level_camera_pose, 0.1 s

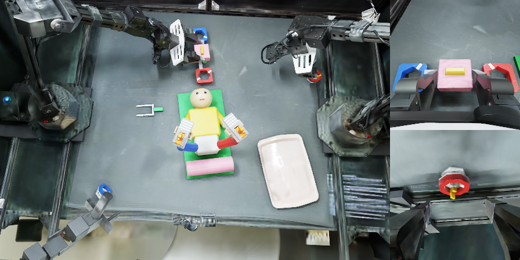R 391 840 455, 48 87 -6, 14 -1 99, 61. L 30 867 527, 69 72 7, 10 0 -99, 53. Camera 909, 1 96 28, 100 -1 0
R598710364548587494514499599061 L508717382569572507510500401053

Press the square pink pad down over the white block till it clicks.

R599711363551586493513500599062 L507721382569572507512499401012
